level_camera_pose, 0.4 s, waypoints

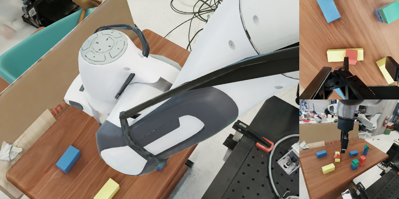R -66 732 322, 0 100 1, 39 1 -92, 63. Camera 836, 0 86 51, 100 0 0
R484683330500600501539501408063

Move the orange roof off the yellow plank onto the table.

R475693333500600500525500403063
